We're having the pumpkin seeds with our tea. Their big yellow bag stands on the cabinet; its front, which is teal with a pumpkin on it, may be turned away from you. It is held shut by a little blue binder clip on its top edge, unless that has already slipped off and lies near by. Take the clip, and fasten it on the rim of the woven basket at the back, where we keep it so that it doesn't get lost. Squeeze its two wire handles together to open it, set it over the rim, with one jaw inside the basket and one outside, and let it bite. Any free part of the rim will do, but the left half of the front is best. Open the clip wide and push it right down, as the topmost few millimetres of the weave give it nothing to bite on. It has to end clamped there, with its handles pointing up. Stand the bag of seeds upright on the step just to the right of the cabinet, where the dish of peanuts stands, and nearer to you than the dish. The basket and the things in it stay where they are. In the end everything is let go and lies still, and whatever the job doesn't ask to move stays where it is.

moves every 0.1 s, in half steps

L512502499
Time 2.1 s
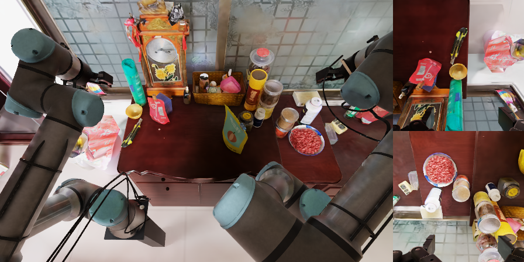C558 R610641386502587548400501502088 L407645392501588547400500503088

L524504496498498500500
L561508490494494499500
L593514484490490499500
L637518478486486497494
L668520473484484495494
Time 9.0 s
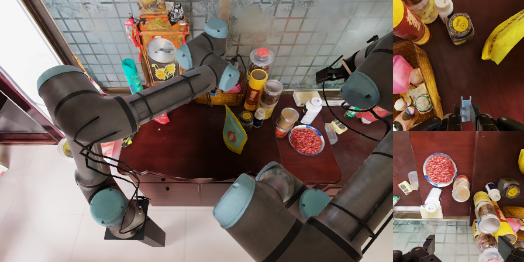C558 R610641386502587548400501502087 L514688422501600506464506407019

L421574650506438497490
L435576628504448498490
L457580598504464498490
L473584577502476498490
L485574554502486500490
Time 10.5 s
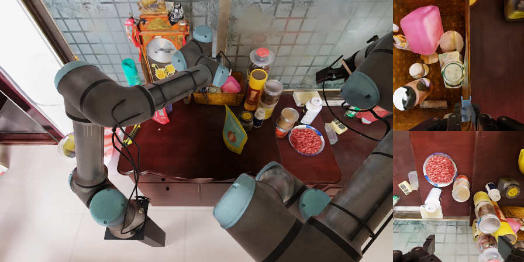C558 R610641386502587548400501502087 L502707446500600509494509401019

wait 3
L500504496502500500490
L499512494506500499490
L499522492508500499490
L499528490510500499490
L501532494508502499490
L502536496
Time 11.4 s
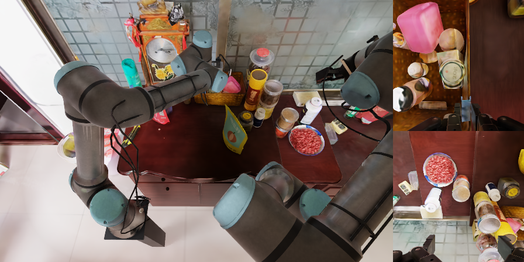C558 R610641386502587548400501502087 L502711446500599512495512401019

L502534498
L502534500
L502532500
L502528500
L500520498
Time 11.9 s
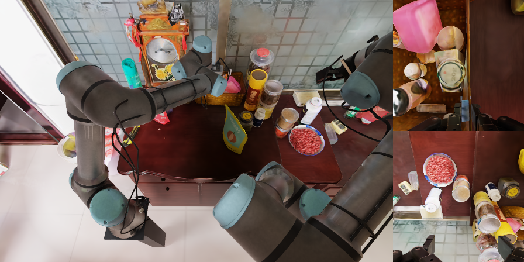C558 R610641386502587548400501502087 L502715446501599514494514401019

L500512498
L500508498
L500504498
L500504498
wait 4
L502500498500500500514
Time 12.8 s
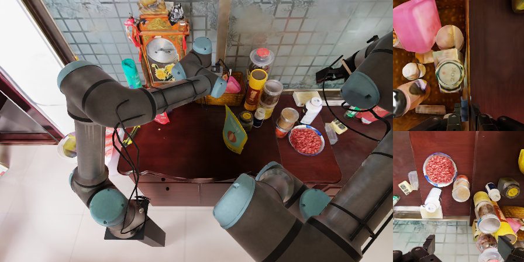C558 R610641386502587548400501502087 L502716446501599514494514401019

L502500498500500500505
L502500498500500500513
L502498498500500500513
L500498498500500500532
L500496500500498500524
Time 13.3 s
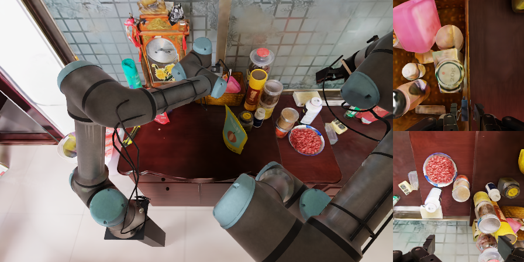C558 R610641386502587548400501502087 L502717446500599514494514401030

R488506499498498500500 L500484498500498500524
R478510500496496498500 L502472496500498500520
R444526499488490497494 L499436492500500500511
R415540498482484496494 L499404488
R377560497473476494489 L469378473498500500500
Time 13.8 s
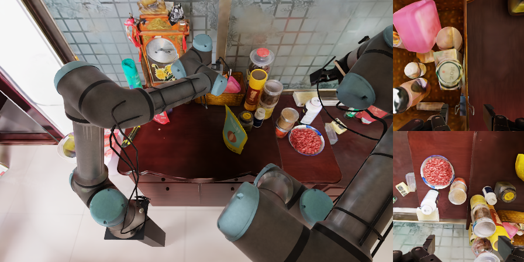C558 R604644386501589545400502498086 L502711444500599513494513401052

R347574496467470495489 L440360457
R325582496463466493486 L402364440496498500500
R313588493461464491489 L369374431494498499500
R307590493459462492485 L346388421494498499500
R304592491459462490488 L334398417492498499500
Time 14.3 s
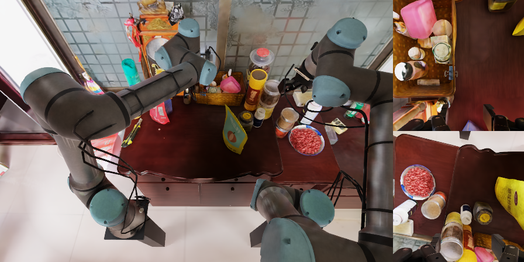C558 R581655386498596529402503482073 L490694437500599511495511401052

R302592492459462490485 L330402415492498499500
R302592492459462490488 L326406413492498501500
R311598493463466491489 L326406413492498501500
R321602492467470493492 L325408411494496501500
R349600493475476494494 L325408411494496499500
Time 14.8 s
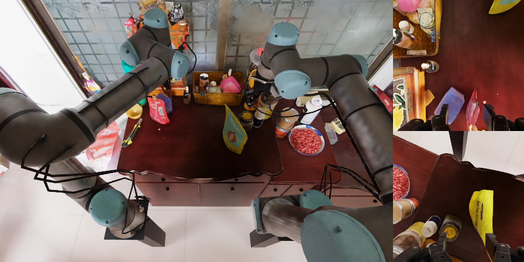C558 R550670385499600507408501462058 L461678423500600507496507400052

R373594493482482496500 L325408411494496499500
R407576496490488497500 L325408411492498499500
R432560498494492499500 L325408411492498499500
R458540498 L332410415492498501500
R476526498 L338412416494498501500
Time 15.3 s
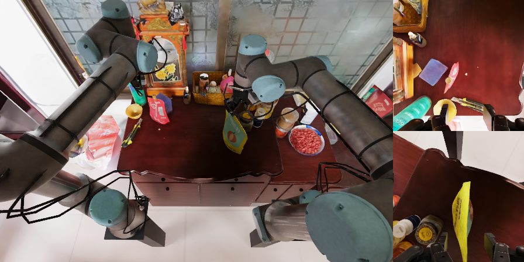C558 R536681384500600501410500456056 L435664410500600503497503400052

R488514499 L359420428494498501500
R494508499 L376430437
R496504500 L405446450
R498504500 L429460464
L454472476
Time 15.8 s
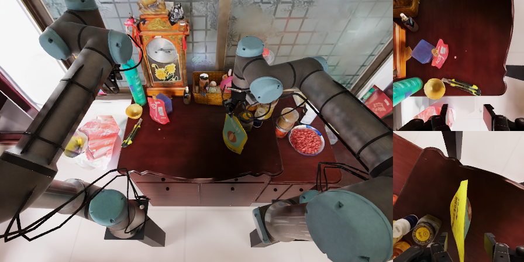C558 R535682384500600500410500455056 L418655401499600500498500400052

L473482486
L485488493
L494492497
L496494498
L498496500
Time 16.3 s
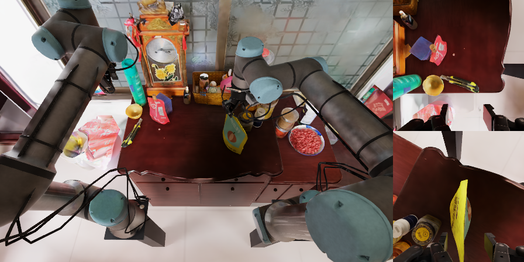C558 R535682384500600500411500455056 L415654400499600500498500400052

hold
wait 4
R502508500
R502516500
R504536502
R504556502
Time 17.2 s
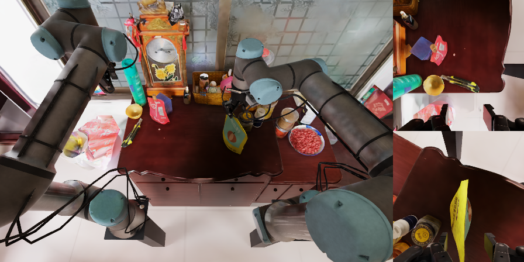C558 R535684384500600500410500455056 L415653400500600500498500400052

R502568502500500500489
R502576502500500500489
R502566500500500500486
R500554500500500500486
R500536500500500500460
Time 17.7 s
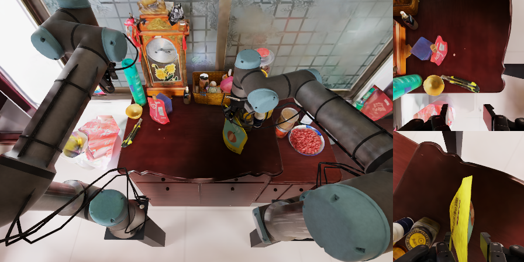C558 R535694384500600500410500455044 L415653400500600500498500400052

R500522500500500500460
R500510500500500500460
R500504500500500500460
R500500500498500500466
R500498500498500500480
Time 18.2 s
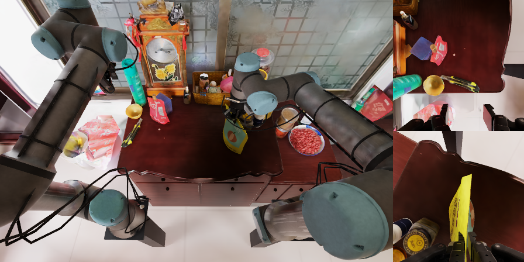C558 R535696384500600500410500455009 L415653400500600500498500400052

R500498500500500500491
R500496500500500500494
R500496500500500500494
R500496500500500500494
hold
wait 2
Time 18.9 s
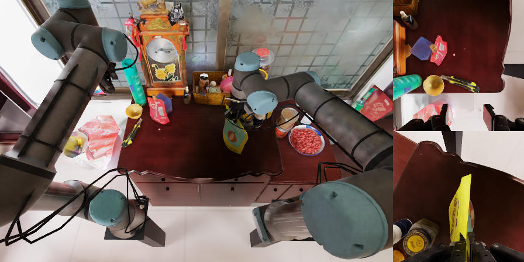C558 R536696384500600500410500456006 L415653400500600500498500400052

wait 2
R500488500
R500476500
R516450495500486500494
R529428487500472500494
R556436475500446500494
R579452463500426500494
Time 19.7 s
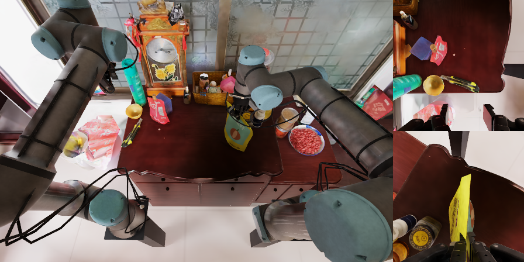C558 R539688383500600500416500446006 L415653400500600500498500400052

R598472453500408500494
R610488446500398500494
R615496443500392498494
R617500441500390498494
R637502442500400498494
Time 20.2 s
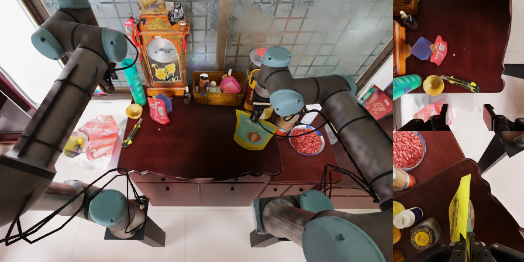C558 R555685376500600500454500411006 L415653400500600500498500400052

R659504442500412500494
R680504446498438500494
R694506450498460500494
R701506454498478500494
R705504456500488500494
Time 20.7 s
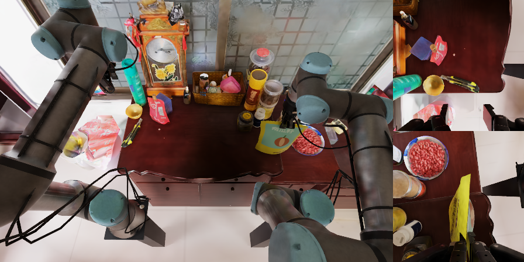C558 R582685368500600500484500401006 L415653400500600500498500400052

R707504455
R709504455
R711504457
R711506457
R685544461
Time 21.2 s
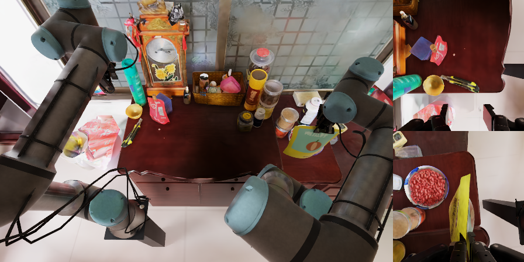C558 R614685362500600501486501401006 L415653400500600500498500400052

R662582465
R612626476
R571656484
R537658489
R517650492
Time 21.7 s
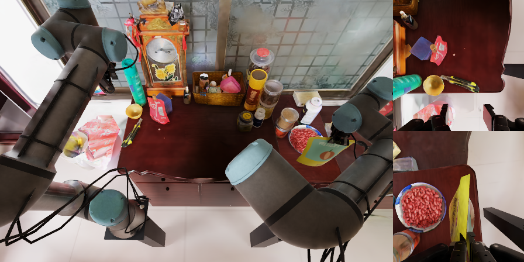C558 R631702359501600501486501401006 L415653400500600500498500400052

R506628495
R502610498
R498588498
R498570498
R498548498
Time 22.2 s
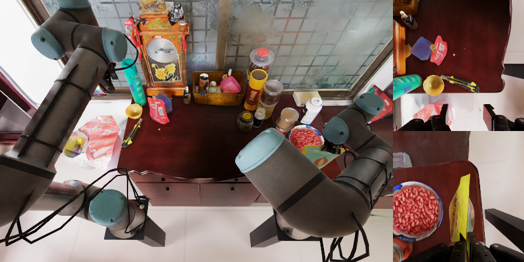C558 R631717359500600501486501401006 L415653400500600500498500400052

R498530498
R498518498
R498510498
R498508498
R498506498
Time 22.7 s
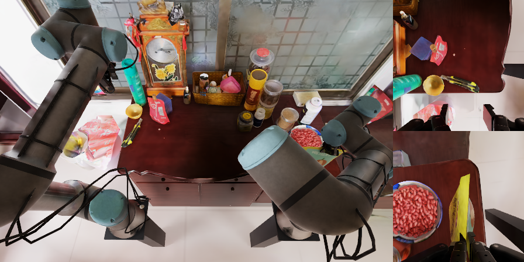C558 R631720359500600501486501401006 L415653400500600500498500400052

R498504500
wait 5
R500502500
R502504500
R502506500
R502506500
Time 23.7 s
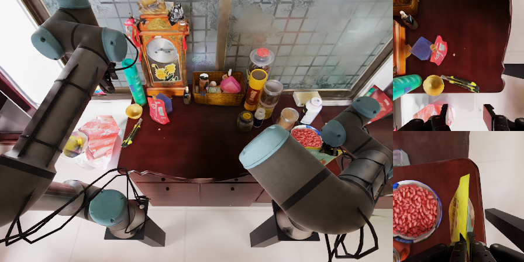C558 R631721359500600500486500401006 L415653400500600500498500400052

R500508500
R500508498
R500508498
R500508498
R500508500
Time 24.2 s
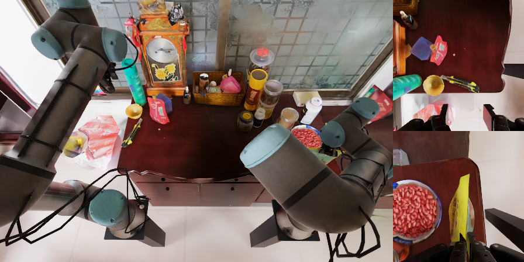C558 R631722359500600500486500401006 L415653400500600500498500400052

R502508500
R502508500
R500500500
R500500500
R500496500
R500496498
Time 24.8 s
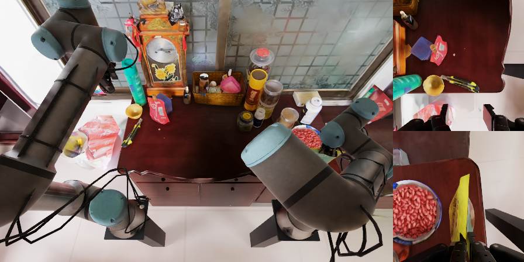C558 R631723359500600500486500401006 L415653400500600500498500400052

R500496498
R500496500
R500496500
R502496500
hold
hold
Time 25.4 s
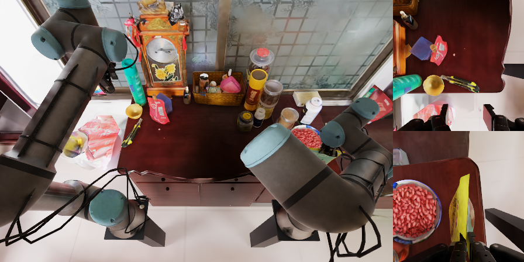C558 R631722359500600500486500401006 L415653400500600500498500400052

hold
hold
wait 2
R500500500500500500540
R500500500500500500540
R500500500500500500540
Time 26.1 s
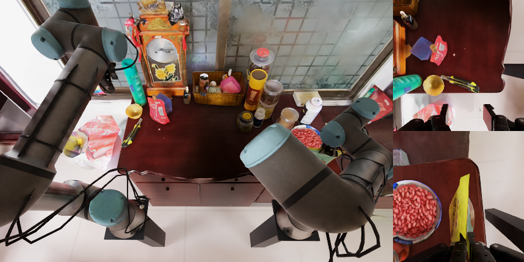C558 R631722359500600500486500401009 L415653400500600500498500400052

R500498500500500500540
R500486500500500500540
R498472500500500500530
R498434500500500500516
R498400500500500500510
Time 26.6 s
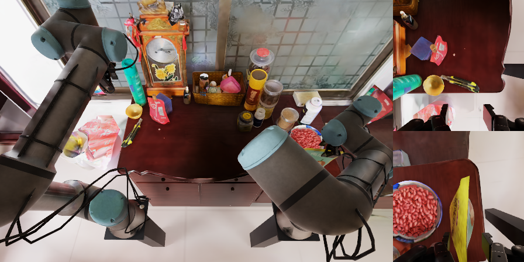C558 R631720359500600500486500401049 L415653400500600500498500400052

R498380500500500500507
R498370500
R498390500
R498412498
R498442498
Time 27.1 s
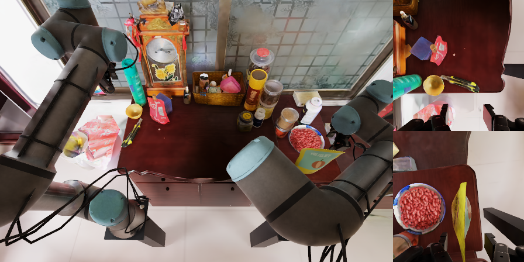C558 R631702359500600501486501401056 L415653400500600500498500400052

R498466498
R500482500
R500492500
hold
hold
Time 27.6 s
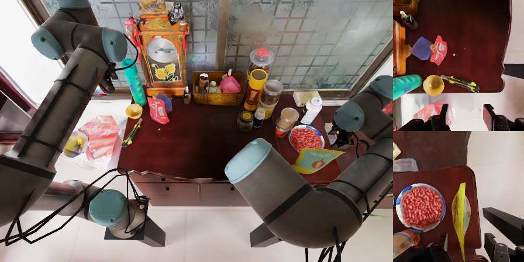C558 R631698359500600500486500401056 L415653400500600500498500400052

hold
hold
hold
hold
hold
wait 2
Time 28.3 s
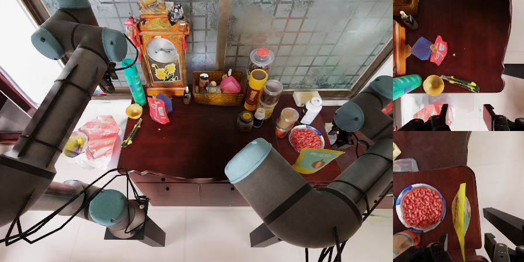C558 R631699359500600501486501401056 L415653400500600500498500400052

hold
hold
hold
hold
hold
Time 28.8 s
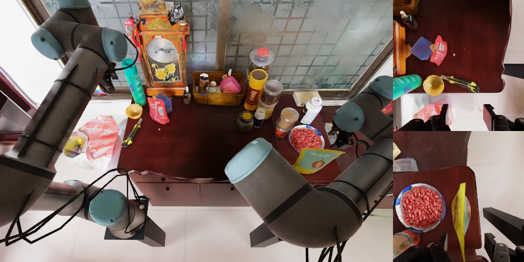C558 R631699359500600500486501401056 L415653400500600500498500400052

hold
hold
hold
hold
hold
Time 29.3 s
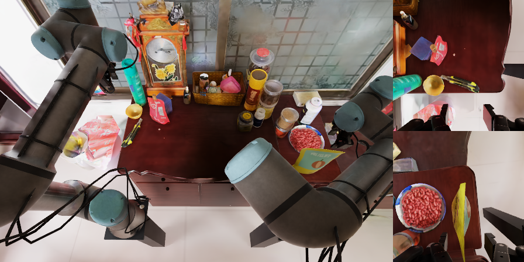C558 R631699359500600500486501401056 L415653400500600500498500400052

done
